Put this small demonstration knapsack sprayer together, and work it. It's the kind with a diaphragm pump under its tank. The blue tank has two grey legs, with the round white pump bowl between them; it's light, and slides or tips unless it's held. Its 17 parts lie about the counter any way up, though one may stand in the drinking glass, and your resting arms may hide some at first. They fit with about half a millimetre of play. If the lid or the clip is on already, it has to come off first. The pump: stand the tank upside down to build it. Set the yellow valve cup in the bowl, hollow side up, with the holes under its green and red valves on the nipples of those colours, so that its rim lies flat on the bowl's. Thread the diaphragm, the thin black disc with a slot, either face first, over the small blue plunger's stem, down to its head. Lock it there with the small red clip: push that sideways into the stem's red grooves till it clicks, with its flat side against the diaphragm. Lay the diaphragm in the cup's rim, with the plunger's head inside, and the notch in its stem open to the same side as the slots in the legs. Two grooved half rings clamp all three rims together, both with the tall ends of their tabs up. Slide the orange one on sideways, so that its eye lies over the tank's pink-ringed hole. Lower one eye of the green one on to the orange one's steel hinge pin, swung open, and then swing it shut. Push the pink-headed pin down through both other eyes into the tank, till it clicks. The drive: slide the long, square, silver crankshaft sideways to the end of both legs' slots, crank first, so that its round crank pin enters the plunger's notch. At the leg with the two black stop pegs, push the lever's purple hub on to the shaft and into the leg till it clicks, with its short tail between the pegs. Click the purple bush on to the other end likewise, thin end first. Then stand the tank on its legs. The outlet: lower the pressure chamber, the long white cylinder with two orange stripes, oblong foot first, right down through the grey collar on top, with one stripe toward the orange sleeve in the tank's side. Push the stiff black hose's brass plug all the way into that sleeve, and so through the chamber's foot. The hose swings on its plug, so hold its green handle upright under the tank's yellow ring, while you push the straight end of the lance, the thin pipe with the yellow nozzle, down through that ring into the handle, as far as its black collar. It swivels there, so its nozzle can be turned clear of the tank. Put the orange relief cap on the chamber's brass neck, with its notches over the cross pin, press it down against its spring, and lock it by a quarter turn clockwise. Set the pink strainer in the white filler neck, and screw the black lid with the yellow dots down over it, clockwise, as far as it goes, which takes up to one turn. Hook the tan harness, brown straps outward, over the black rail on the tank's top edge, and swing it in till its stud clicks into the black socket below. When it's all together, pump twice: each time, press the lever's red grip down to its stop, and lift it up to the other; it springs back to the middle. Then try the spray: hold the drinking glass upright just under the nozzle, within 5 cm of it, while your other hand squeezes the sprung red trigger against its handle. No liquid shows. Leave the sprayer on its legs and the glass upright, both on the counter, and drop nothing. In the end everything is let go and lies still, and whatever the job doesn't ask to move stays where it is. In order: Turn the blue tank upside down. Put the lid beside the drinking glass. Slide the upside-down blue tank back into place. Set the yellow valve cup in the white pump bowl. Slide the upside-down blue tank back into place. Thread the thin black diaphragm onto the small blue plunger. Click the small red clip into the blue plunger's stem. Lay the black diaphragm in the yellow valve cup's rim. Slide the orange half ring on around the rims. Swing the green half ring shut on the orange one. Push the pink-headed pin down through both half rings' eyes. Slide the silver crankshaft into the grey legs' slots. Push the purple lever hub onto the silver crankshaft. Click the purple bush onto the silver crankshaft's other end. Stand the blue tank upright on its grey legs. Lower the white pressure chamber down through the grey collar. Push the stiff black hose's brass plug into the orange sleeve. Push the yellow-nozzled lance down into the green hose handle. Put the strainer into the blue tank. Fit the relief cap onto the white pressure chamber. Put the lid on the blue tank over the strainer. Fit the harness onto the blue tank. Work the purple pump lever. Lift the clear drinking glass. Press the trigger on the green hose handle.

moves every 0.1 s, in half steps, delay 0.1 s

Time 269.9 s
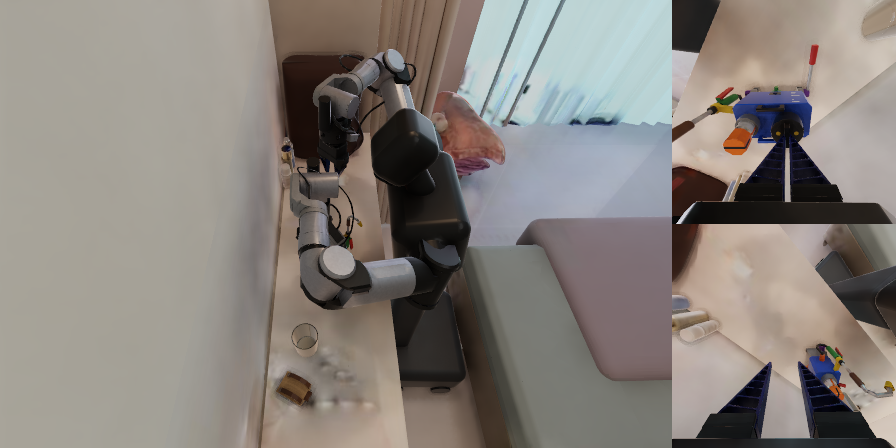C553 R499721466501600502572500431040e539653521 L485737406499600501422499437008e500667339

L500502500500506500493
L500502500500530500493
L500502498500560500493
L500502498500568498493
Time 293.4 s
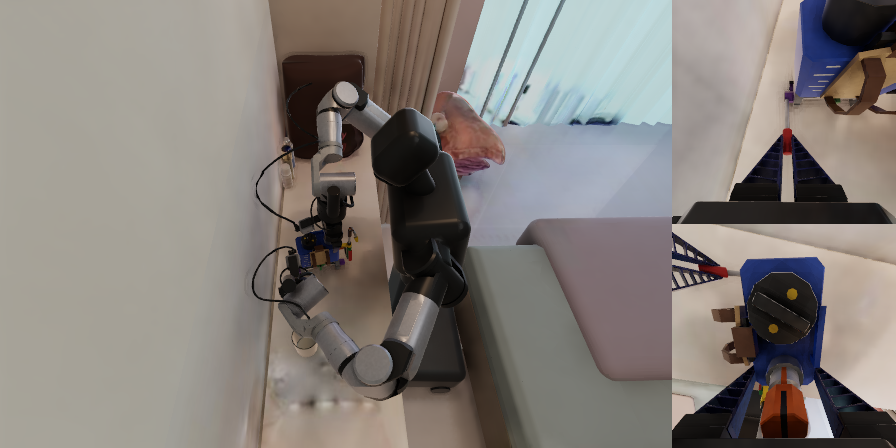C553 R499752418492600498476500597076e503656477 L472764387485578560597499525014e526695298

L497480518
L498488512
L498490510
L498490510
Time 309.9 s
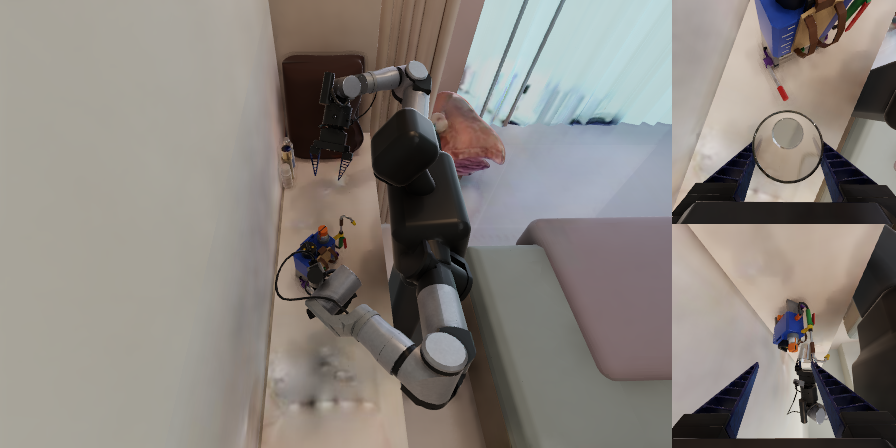C553 R496716458483573434594492467077e568671533 L503745365500592538593485535077e544674294

R529552495451564438494 L561478616504556503490e370612540
R529552495451564438500 L559480615505558505490e367588566
R530552492449560435494 L551484614510554510490
R529552485448556433500 L544488608512548512490
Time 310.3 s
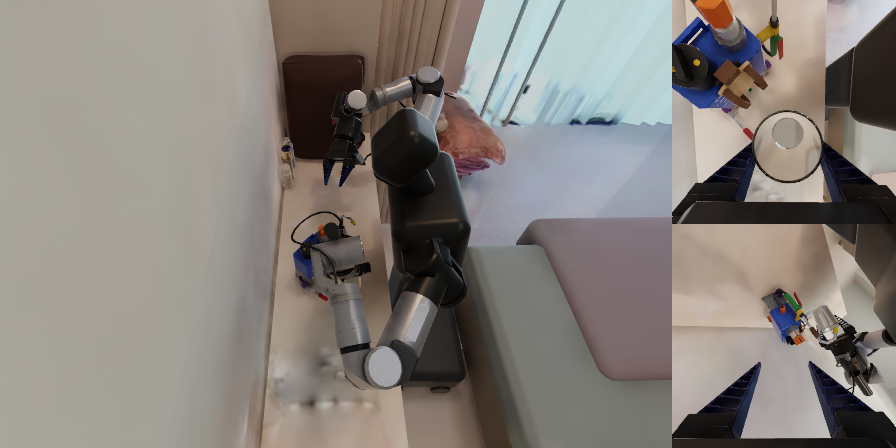C553 R501725457478554419556439444070e581674532 L515741388513591539599487496077e521694302

R527552479448552429495 L533496602517542516490
R526550472447548427500 L520500599525538519490
R525550464445540424495e498534508 L511500557516520511490
R524550460441536424500e489548512 L507498516506506503490
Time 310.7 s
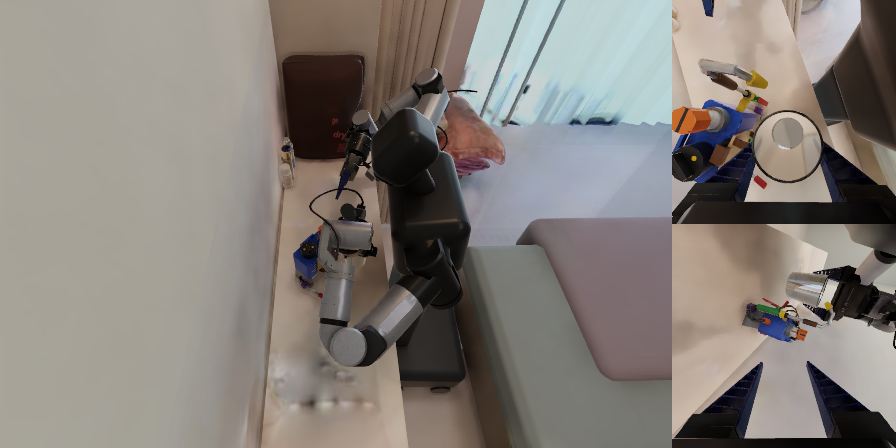C553 R506736452471534411496406465064e584678531 L520741406515587547596499472077e509699313

R519542457441534426495
R519546457441534424500
R519548455439532423495e528594493
R517544454437532423500
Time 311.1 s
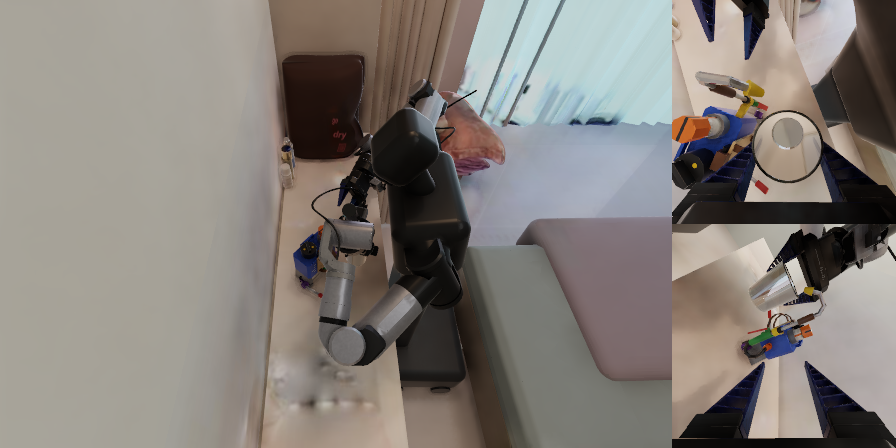C553 R510744443461512409442419514059e585691531 L520741406514587548596500471077e509700314

R515544456439534423495
R517546456439534423500
R517546456439534425495
R517546456441532426500
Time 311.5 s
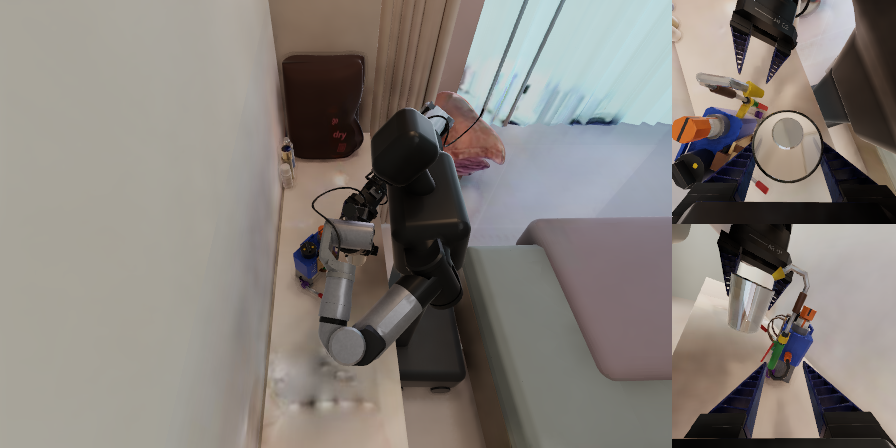C553 R512753434442500418421476556053e594707525 L520741406514587548596500471077e509700314

R511528474466518457500
R506510491490506488500
hold
hold
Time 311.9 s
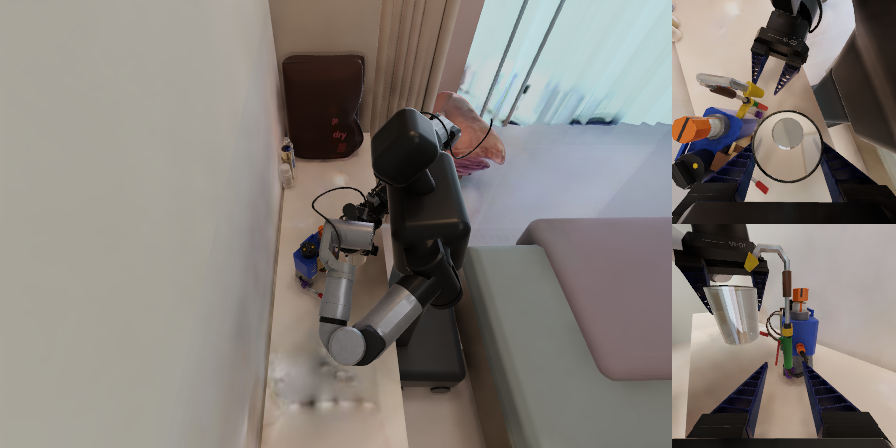C553 R514757431436499423423500564052e600714520 L520741406514587548596500471077e508700315

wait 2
R481500482 L499498516
R462502464 L498498532
R461494458 L496496540
R472496464 L497496538
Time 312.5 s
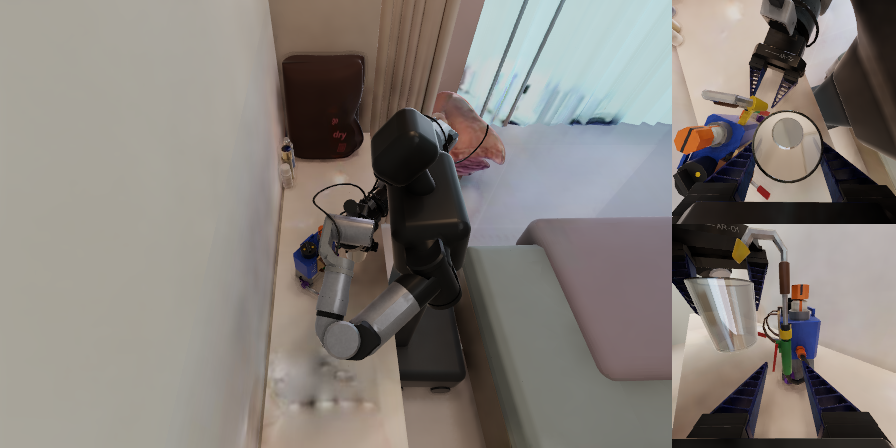C553 R508758426435500424424500565052e598719518 L520740411515586548596500471077e505700319

R485496481e503524482 L495496538
R495496493e513510484 L495498538
R498498502 L496500522
L499500506
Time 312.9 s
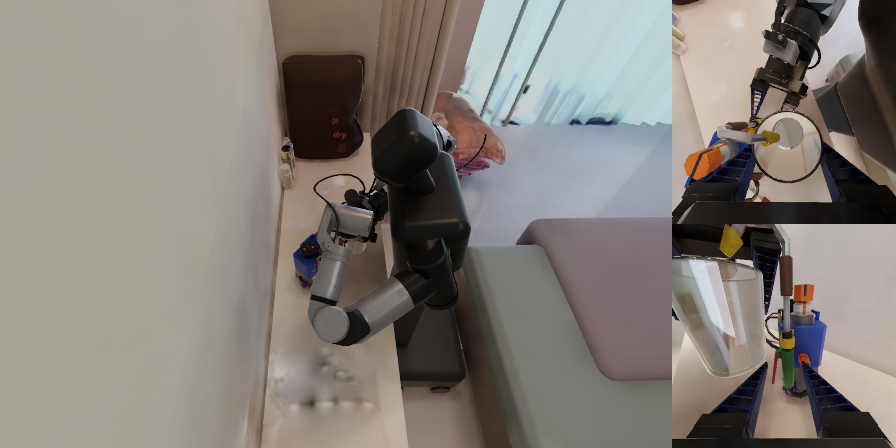C553 R507757423436500423423500564052e598723516 L520740418515586548596500471077e501699326

hold
hold
R498500500500500500460
R500500500500500500460
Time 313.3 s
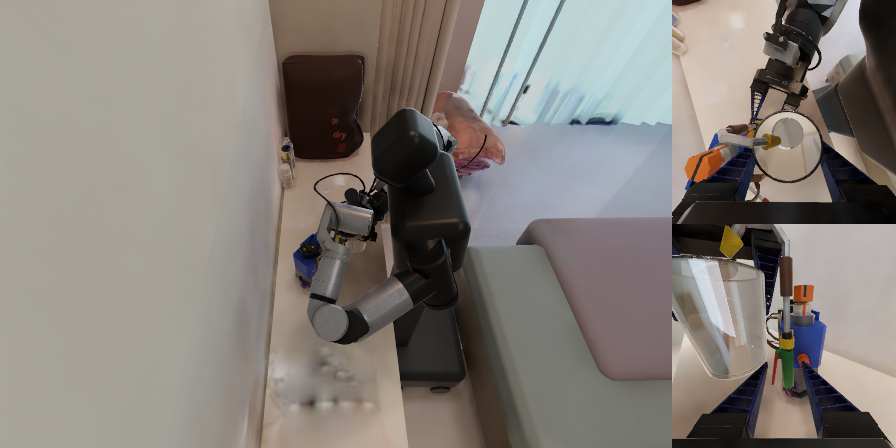C553 R507757423436500423423500564038e598723516 L520740418514587548596500471077e501699327

R500500500500500500462
R500500500500500500478
R500500500500500500478
R500500500500500500478
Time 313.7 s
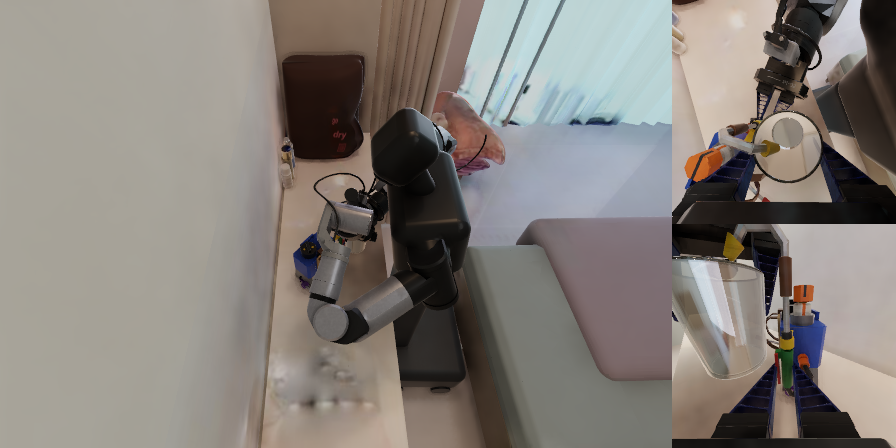C553 R507757423436500423423500564023e598723516 L520740418514587548596500471077e502699325

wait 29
R500500500500500500526 L501504465
R500500500500500500526 L501506431
R500500500500500500521 L497504400494478487490
L491500386488458475490
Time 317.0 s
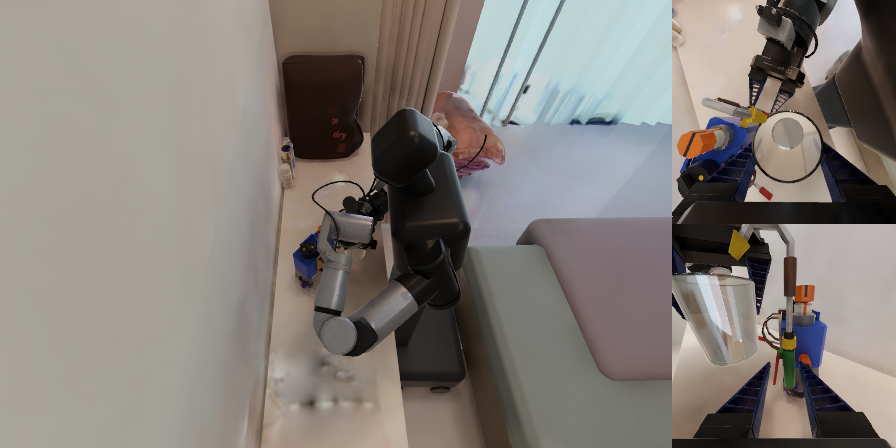C553 R507757423436500423423500564047e599722516 L519740406515587547597496477077e510698314

R513500517e527486489 L465496387494454487490
R526500534e541468488 L443492393499458504490
R531504543 L433494391500460512490e634460418
R533504541 L431496391501460515490e638452439
